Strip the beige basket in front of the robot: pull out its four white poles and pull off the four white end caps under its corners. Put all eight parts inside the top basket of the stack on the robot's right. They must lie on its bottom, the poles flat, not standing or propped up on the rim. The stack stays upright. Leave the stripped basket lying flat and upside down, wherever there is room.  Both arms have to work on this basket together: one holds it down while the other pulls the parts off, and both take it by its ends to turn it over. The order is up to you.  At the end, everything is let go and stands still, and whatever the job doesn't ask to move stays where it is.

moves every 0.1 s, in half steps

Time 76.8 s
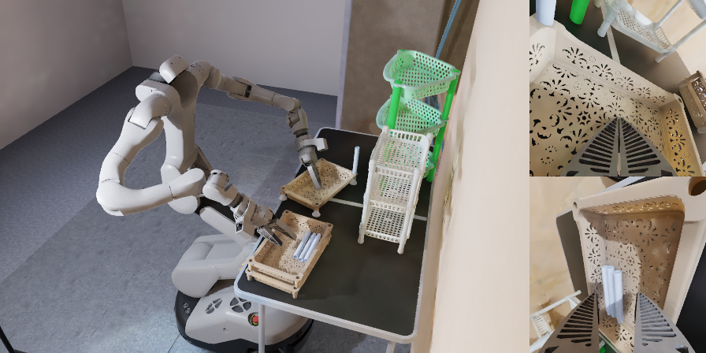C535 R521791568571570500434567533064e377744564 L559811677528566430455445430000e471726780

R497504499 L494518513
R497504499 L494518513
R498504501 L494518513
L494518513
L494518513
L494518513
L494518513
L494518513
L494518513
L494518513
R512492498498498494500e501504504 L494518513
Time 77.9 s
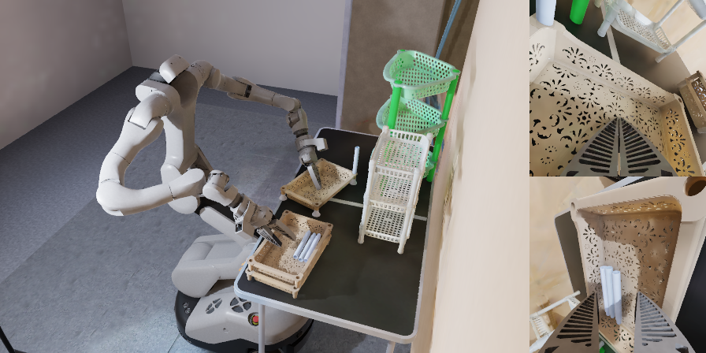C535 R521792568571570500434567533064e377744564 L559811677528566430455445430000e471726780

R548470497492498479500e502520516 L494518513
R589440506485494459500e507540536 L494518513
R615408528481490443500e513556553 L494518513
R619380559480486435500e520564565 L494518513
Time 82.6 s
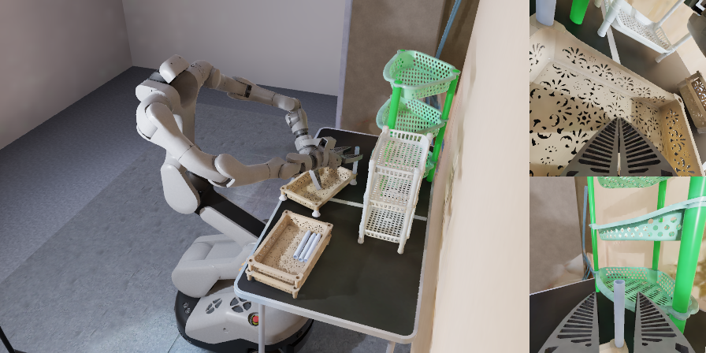C535 R600774695582517555555500417064e456744605 L559811677528566430455445430000e471726780

R502502495 L494518513
L494518513
L494518513
L494518513
L494518513
L494518513
L494518513
L494518513
R509502507 L494518513
R519504512 L494518513
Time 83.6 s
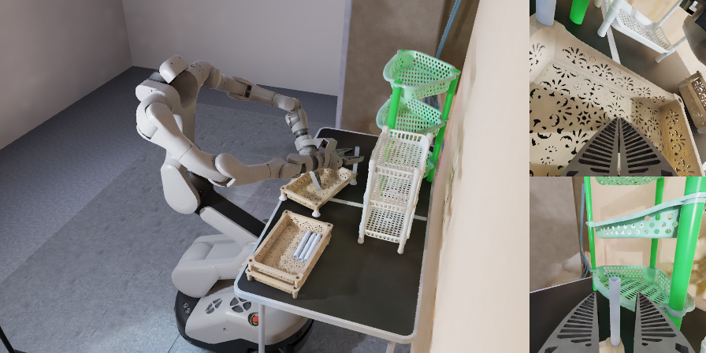C535 R602776694583518553554500416064e457744606 L559811677528566430455445430000e471726780

R515498518 L494518513
R505490515501498497460 L494518513
R500490511501498497460 L494518513
R498492507501500497460 L494518513
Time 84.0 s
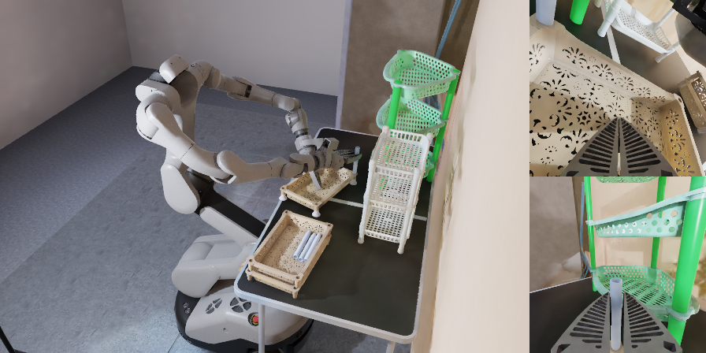C535 R603776695582518554555499416018e457743609 L559811677528566430455445430000e471726780

R498492507501500497481 L494518513
R499492504501500497486 L494518513
R499492504502500499486 L494518513
R499494503502500499486 L494518513
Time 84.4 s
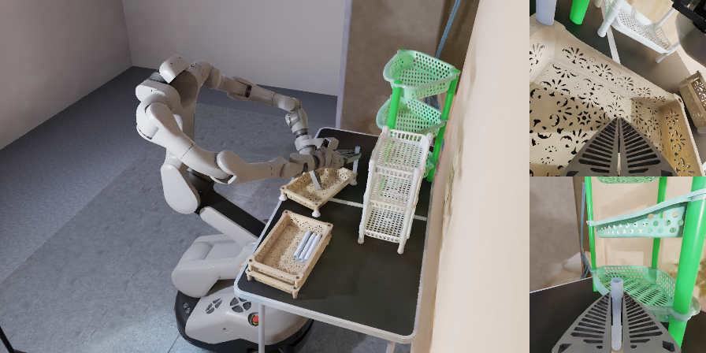C535 R603776695582518554555499416015e457743609 L559811677528566430455445430000e471726780

R499482503 L494518513
R499472503 L493518511
R501466502 L493518511506500504500
R503458501 L494520513506500504500
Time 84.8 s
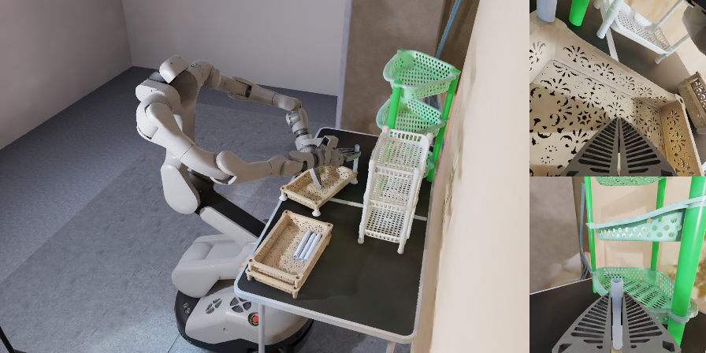C535 R603773695583518553554499416015e458743607 L560810677528566430454445430000e472726780

R503454503 L492522514506498504500
R502452506 L489526517506498504500
R503450508 L489528517506500504500
R501476497 L491518510
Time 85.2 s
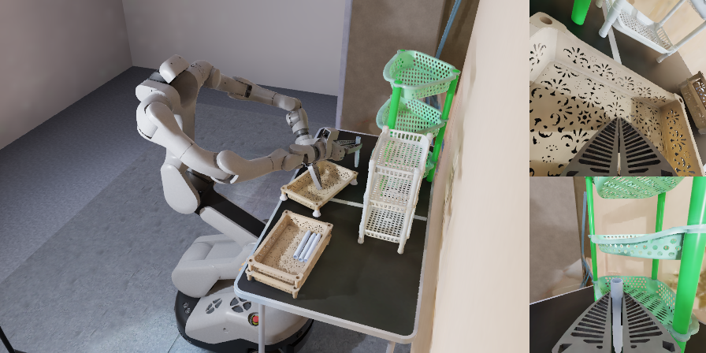C535 R603764696583516554555500416015e459741604 L559811678528566430455445430000e472726779

R501482496 L491518510
R501478496 L491518510
R499488498 L491518510
L491518510
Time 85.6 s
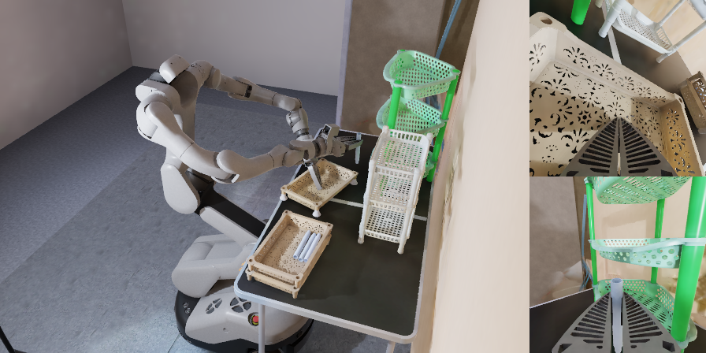C535 R603759696583516554555500416015e460739602 L560811678527566430455445430000e472726779

R499508498 L491518510
R499508498 L491518510
R499508498 L491518510
R499504498 L491518510
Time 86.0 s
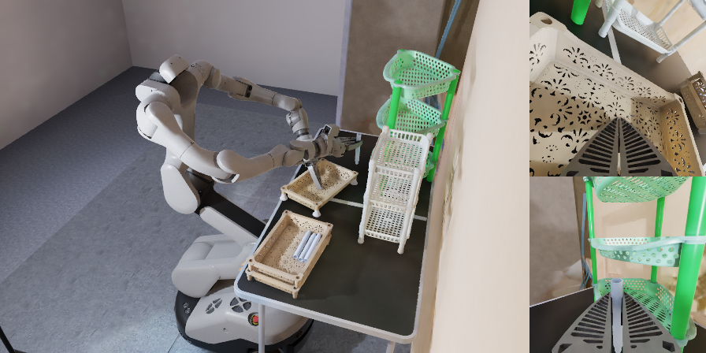C535 R603760696583517554555500416015e460739602 L560811678527566430455445430000e472726779

L491518510
L491518512
L490518512
L489518510
L491518510
L491518510
L491518510
L491518512
R498500501497496499490e502496495 L491518512
R490500502487488498490e511480479 L491518510
